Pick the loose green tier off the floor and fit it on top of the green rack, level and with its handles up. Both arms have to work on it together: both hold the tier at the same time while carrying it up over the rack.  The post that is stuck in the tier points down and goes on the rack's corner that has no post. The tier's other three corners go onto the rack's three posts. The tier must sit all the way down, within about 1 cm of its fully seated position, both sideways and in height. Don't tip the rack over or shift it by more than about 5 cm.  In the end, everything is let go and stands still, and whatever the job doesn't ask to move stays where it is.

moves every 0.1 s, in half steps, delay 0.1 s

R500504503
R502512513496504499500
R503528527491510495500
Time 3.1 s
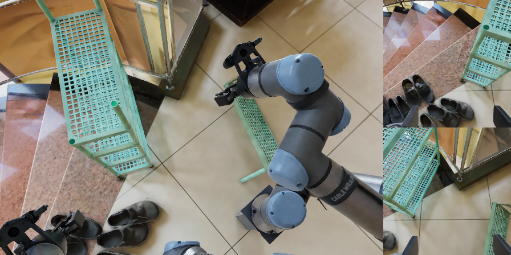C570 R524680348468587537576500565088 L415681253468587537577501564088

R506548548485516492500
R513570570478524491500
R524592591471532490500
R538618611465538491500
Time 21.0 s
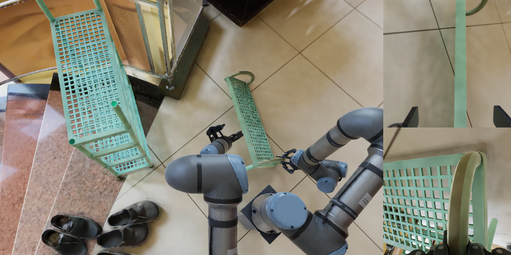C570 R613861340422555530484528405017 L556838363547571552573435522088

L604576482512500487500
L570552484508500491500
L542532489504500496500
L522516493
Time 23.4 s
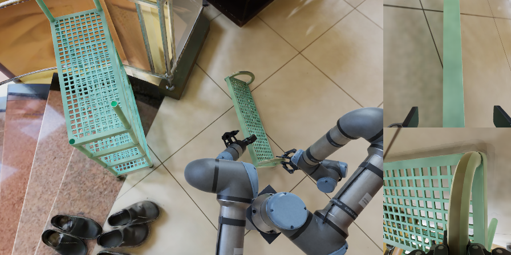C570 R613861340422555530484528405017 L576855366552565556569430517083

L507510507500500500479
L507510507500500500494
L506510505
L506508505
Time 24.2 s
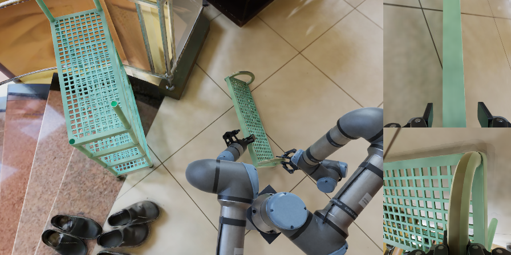C570 R613861340422555530484528405017 L578857368552564557569430517057

L504506504
L504506504
L504506504
L504506504
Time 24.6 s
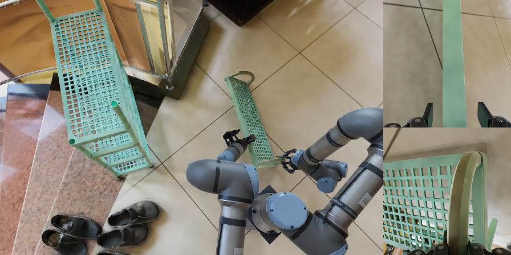C570 R613861340422555530484528405017 L578858369552564557569430517057

L504506504
L504506504
L503506503500500500460
L501504501500500500460
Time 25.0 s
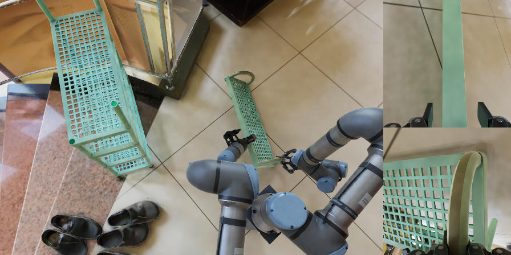C570 R613861340422555530484528405017 L578858369552564557569430517057

L501504501500500500460
hold
L500502500500500500460
L500502500499500499468
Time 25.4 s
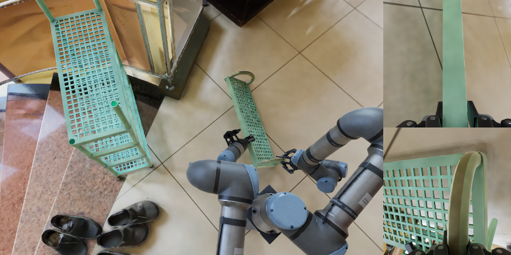C570 R613861340422555530484528405018 L579859369552564557569430517018

L499502499499500499482
L499502499499500499482
L499502499500500500482
hold
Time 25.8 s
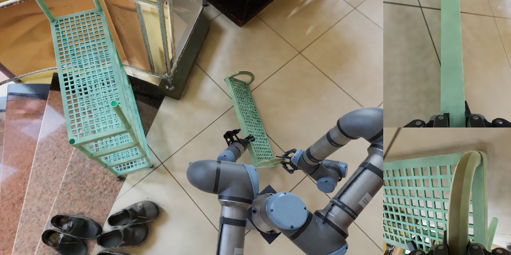C570 R613861340422555530484528405017 L579859369552564556569429517018

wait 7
R497488503 L497490503
R496476507 L495478506
R494466510 L492468512
R492458515 L491458516
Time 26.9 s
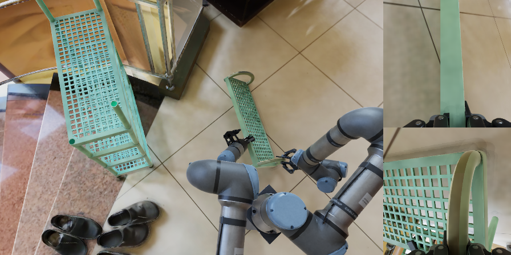C570 R613860340422555530484528405017 L578858369552564557569430517018

R491454516 L490452518
R490452518 L491448519
R490452518 L491446519
R491452519 L490446520
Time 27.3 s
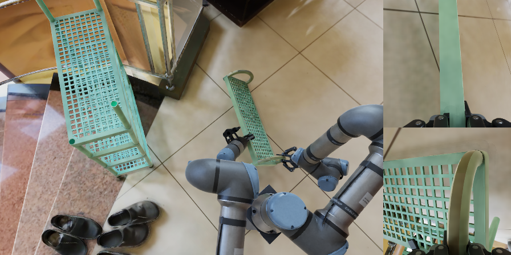C570 R612855341422555529484527405017 L577853371552565556569430517018

R492464515 L494456516
R492462515503500497490 L494456516
R494462513 L494456516
R495458514 L494452516500500497490
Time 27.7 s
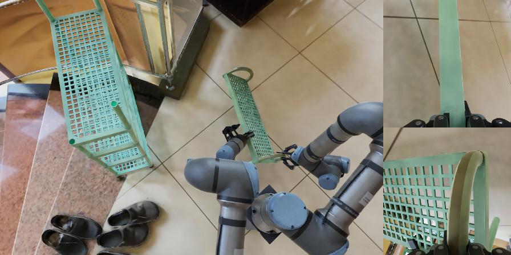C570 R611850343422555530484528405017 L576849372551565556569430517018

R494454516 L494450516
R494452516 L492448515
R494452516 L491446516
R492450515 L491446516
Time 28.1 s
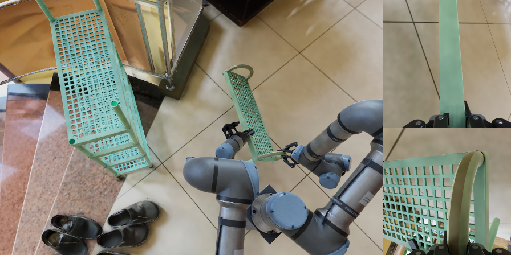C570 R610845344422555530484528405017 L575844374552564556569430517018

R492450515 L493444517
R494462513 L494456513
R495462512501500499490 L494456513503500497490
R495460512 L494456513
